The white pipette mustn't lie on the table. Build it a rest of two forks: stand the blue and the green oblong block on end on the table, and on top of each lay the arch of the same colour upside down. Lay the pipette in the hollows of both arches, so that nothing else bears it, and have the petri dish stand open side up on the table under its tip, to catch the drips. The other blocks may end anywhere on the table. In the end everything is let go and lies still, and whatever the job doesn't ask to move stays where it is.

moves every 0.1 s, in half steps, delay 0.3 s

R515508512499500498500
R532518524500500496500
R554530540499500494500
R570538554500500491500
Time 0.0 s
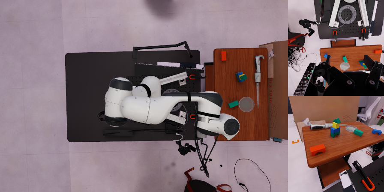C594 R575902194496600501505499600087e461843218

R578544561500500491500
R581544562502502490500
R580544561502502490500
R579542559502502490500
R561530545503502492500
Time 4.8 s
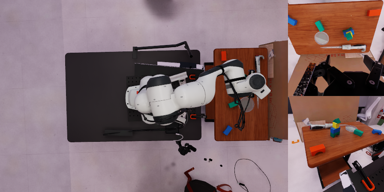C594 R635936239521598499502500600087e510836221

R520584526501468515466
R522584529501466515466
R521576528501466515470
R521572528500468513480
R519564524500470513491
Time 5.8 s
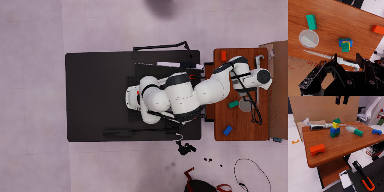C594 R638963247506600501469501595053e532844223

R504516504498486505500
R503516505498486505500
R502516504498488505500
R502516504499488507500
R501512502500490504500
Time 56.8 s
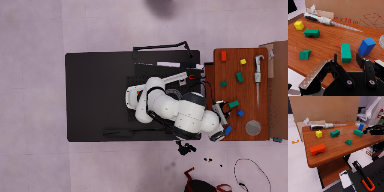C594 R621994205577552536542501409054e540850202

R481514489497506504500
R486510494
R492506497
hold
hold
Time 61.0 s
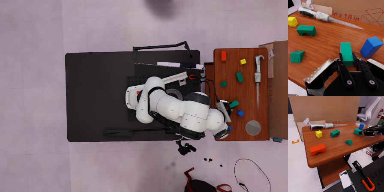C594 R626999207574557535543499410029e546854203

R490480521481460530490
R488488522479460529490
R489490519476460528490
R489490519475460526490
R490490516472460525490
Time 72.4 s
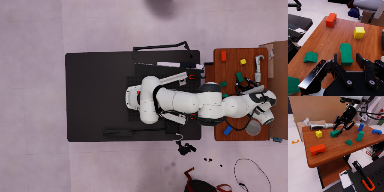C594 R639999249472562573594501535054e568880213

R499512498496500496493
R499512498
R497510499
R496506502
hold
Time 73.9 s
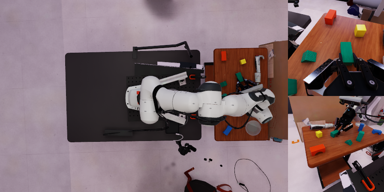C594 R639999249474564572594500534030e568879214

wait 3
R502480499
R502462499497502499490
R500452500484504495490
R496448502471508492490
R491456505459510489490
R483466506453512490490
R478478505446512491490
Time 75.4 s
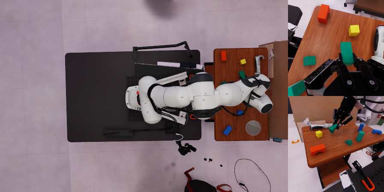C594 R641993251488584552596498527030e557864225

R490496494447512493490
R491496496447512493490
R494498496447512493490
R496498496447514493490
R498498496447514493490
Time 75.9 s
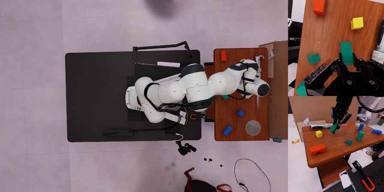C594 R639992250496597523598499520030e549857234

R502500495447512493490
R505504493445512494490
R506510490444512495490
R508512489443512497490
R516510492441512498490
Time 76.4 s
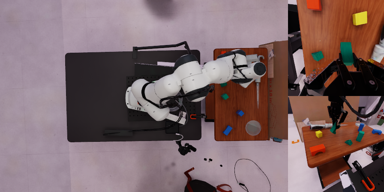C594 R637990251501600492599500512030e543856245

R521508492438512498490
R525508492438512498490
R525514492443510497490
R527520491452508497490
R528522488456506497490
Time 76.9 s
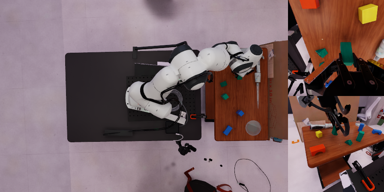C594 R634991251500592460600501503030e540862259

R527516486468504498490
R528512488475502499490
R524512490481500498490
R521510492484500499490
R516506492487500500490
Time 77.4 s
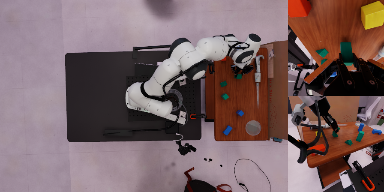C594 R635994251498581442600501498030e541872269

R516504492487500500490
R514500493488500499490
R514500493488500499490
R514500493488500499490
R514500493488500499490
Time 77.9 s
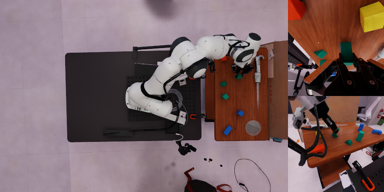C594 R636996251498580440600501497030e542874270

R513502494491500500490
R510504497494500501490
R507504496
R504502498
hold
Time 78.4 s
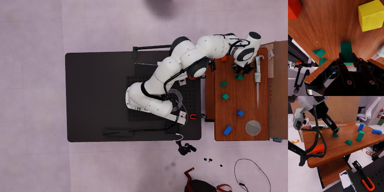C594 R637995250498577436600500497030e543876271

hold
R496500504
R496500504
R496500504
R495500503
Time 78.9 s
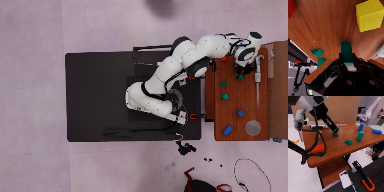C594 R638996250498576435600500497030e544878271

R495500503
R495500503
R495500503
R496500500
R495500498
R496500497
R496500497
R496500497502500499525
R498500496502500499525
R499500498502500499525
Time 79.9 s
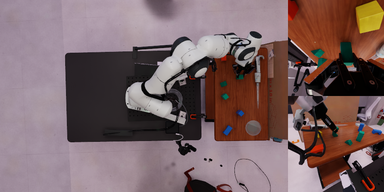C594 R638996250498576436600500497030e544877271

R503500501501498497516
R504500503501498497506
R505500502
hold
hold
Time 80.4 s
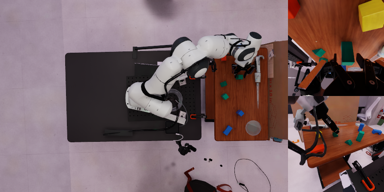C594 R637996250497577436600501497055e544877271

hold
hold
hold
hold
R500498500513500500500
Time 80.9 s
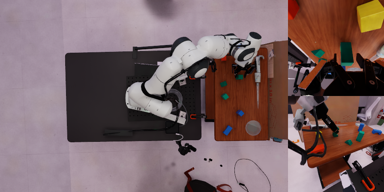C594 R637996250498577436600500497055e544876270

R499498498527500500500
R498498496543500501500
R496498496555502502500
R492496497561502505500
R491494500563500504500
R490494503564500503500
R489494505564498503500
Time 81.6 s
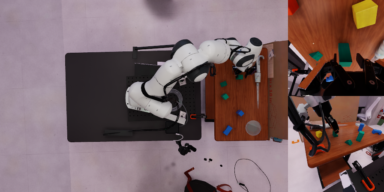C594 R639997250501587450600498498055e544870265

R489496505564498502500
R493494504561498501500
R495494503561498501500
R496494502560498499500
R499494503560498499500
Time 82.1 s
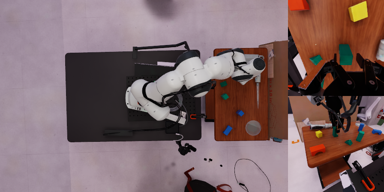C594 R638997249500598482600499497055e546861250

R501494502560500499500
R503496501559500497500
R503496501560498499500
R500494504563498500500
R504492507563498500500
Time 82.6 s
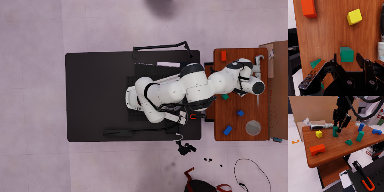C594 R637996249501598522600500497055e549857233

R509492509563498497500
R516494510563498497500
R522498509565500496500
R527500509565500496500
R530502507563500497500
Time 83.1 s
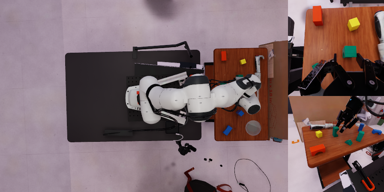C594 R635994248501584554600501498055e552858221

R532504506561502496500
R533504508545502495500
R533504508531504495500
R532500511520502495500
R531496513515502495500
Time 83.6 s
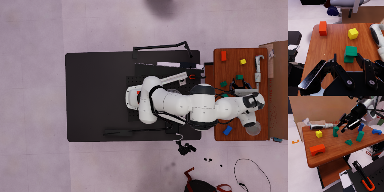C594 R634994248499562578600502499055e557863211

R530494512513502495500
R528496506512504496500
R522500500510504497500
R514504497508502498500
R507504496
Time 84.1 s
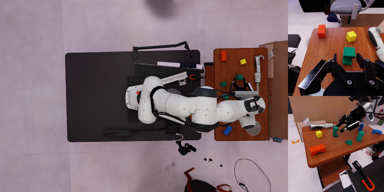C594 R636994249500556583600501499055e559867208

hold
hold
R497496504
R497496504
R496496502
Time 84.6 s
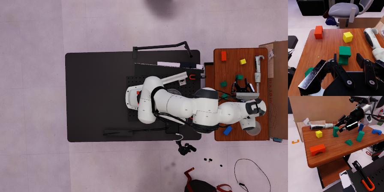C594 R638994249502552585600500498055e561869207

R497498499
R497498499
R497498499
R497498499
R497498499
R493500504497508499500
R489504510497516499500
R488508513497516499500
R485512514496510500500
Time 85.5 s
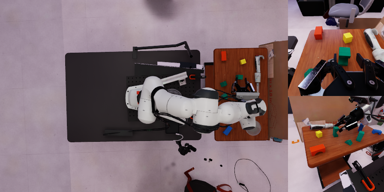C594 R638994249502552585600500498055e561869207

R488510511496506500500
R492508506495504498500
R495506503495502498488
R496504500495502498488
R496504500495502498492
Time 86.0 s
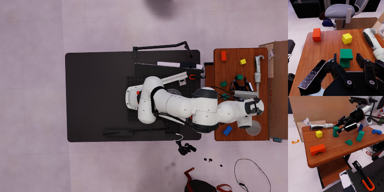C594 R637995251507551586600501491055e560868207

R496504502
R496504502
R496502502
hold
hold
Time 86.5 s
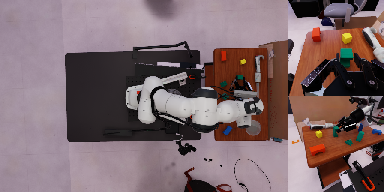C594 R637995251508552585599500490043e560867208

hold
hold
R502502499502500499460
R502502499502500499460
R502502499500500500461
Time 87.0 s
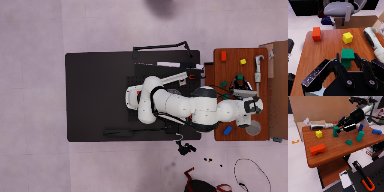C594 R637995252509553584599500490043e559867208

R500502500501498502470
R500502500501498502471
R500502500501498502471
hold
hold
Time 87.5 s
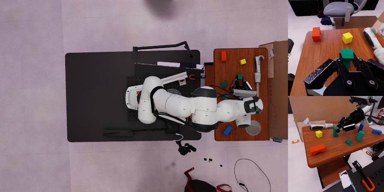C594 R637995252509553584599499490030e559866209

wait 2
R498482496498500501490
R497460495495502503490
R491436487479508504490
R484414477467516505490
R472410471454520507490
R461408471449522510490
R452420471445524512490
R451432469446526514490
R452446466446526514490
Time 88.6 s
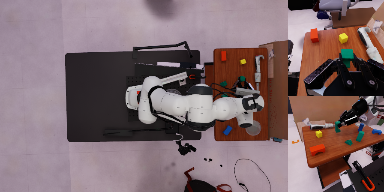C594 R638986248513564575599500483030e552858212

R452454463449526514490
R456464462451526514490
R459470463452528515490
R461476463453528517490
R464480464454528516490
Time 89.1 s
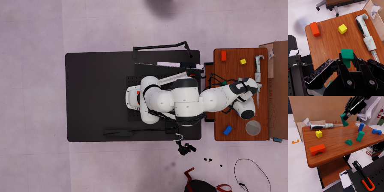C594 R633976243514587548595501470030e536846219

R467486465454526516490
R469492466454526516490
R469498469458526519490
R468502471460526522490
R471506470461526524490
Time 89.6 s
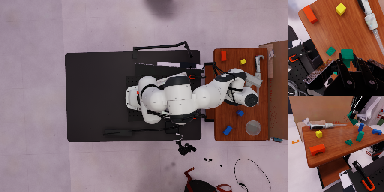C594 R627974235507598517589501455030e529842222

R480510470460526527490
R485518470460526527490
R490528471459524530490
R494534474463522528490
R498534479468518525490
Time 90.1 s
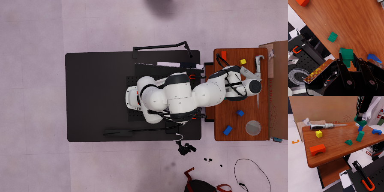C594 R620975229492599490581501441030e530843223

R501530484473516522490
R505520488479510517490
R507514492484508513490
R506510495486506512490
R504508494486506512490
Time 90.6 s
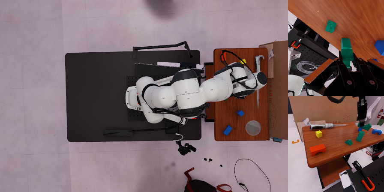C594 R616980224474593474573501431030e538848227

R502510495486506512490
R502512495486506512490e527528536
R504508498488504508490e520524535
R506506504494502505490
R506502513
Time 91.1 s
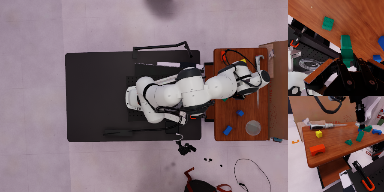C594 R615983221464587468568501427030e544852230

R505498513
R503496514
R503496514
R502498513
R500500509
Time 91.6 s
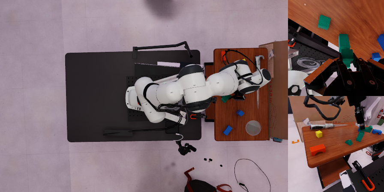C594 R615984220462585463568499427030e547855234

R500502504
hold
hold
hold
hold
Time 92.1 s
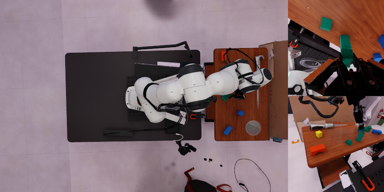C594 R615984222461585465567500426030e547855234

hold
hold
hold
R500506500
R502510499
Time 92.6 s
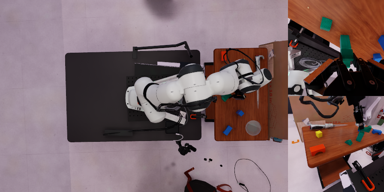C594 R616984221461585465567500426030e547855234

R502516499
R504518500
R504520500
R506516499e505508515
R507512501e503506514
R507508501
R508508503
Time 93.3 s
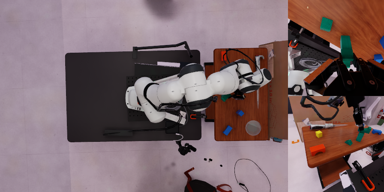C594 R615986221460584465567501426030e548856235

R507508501
R507508501
R506506499
R504506500
hold
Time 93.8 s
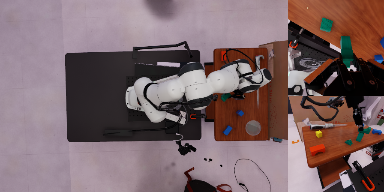C594 R615987221460584465567501426030e548857236

hold
hold
hold
hold
hold
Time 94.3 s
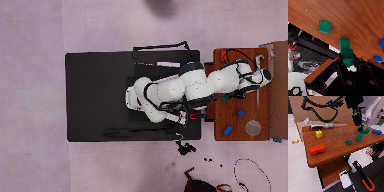C594 R616987221461585465567500426030e548857236

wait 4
R497498499500500500526
R497498499500500500526
R497498499500500500526
R498498501500500500516
R498498501500500500506
hold
hold
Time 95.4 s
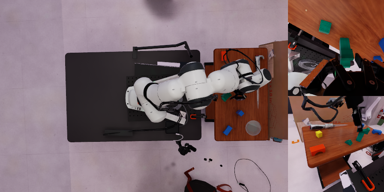C594 R616987221461585465567500426053e548857236

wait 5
R502478504
R508458507
R515436481500496500500
R520420454498492501500
R519436423497490504500
R518460403495488503500
R513486393496488504500
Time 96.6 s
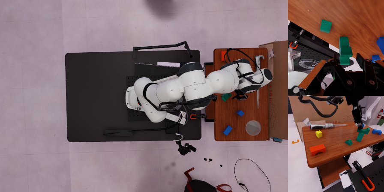C594 R617983222462586466568500427056e547855236

R508500418496490504500
R508510418495488503500
R513514415496486500500
R517518404496484500500
R514514421496488500500e516512492
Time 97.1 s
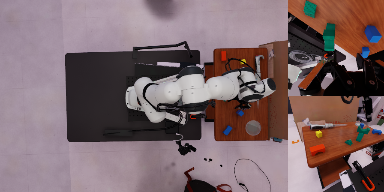C594 R620977207463586464571501430056e545853231

R514520417496488502500
R517526413495488503500
R519534405494486501500
R517530422494488501500
R516538425495488503500
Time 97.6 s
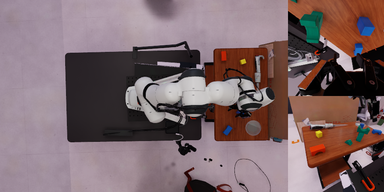C594 R621978193466586463575501434056e546853229

R516540434495488503500
R516542438495490503500
R515540441495490503500
R516536447495492503500
R516532456494492501500
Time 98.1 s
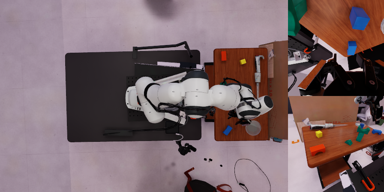C594 R622983182468586461578501437056e549855227

R516530465494492501500
R517528471494494501500
R516526474495494503500
R514526475495494503500
R516526474495494503500
